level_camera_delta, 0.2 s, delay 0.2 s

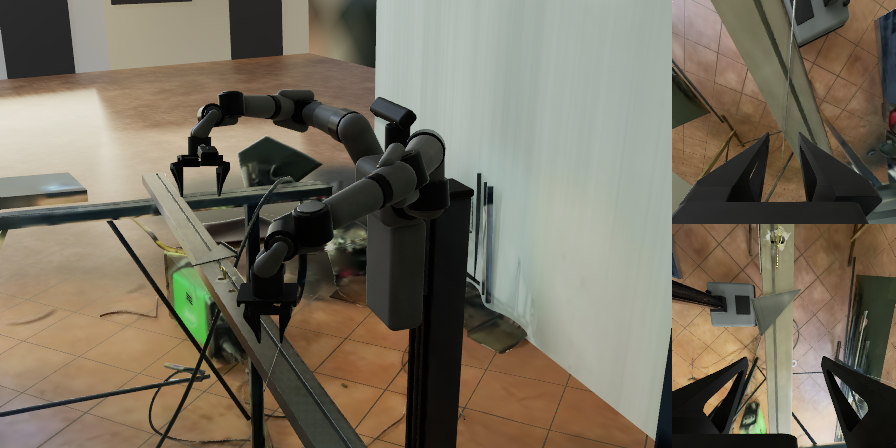R -333 593 1855, 1 95 -31, -92 -11 -37, 89. L -116 668 1252, 1 100 6, 100 -1 -3, 35. Base. Camera 1817, 0 34 94, 100 0 0

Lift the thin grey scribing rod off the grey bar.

R500500500 L503511493494505498501 B500500500
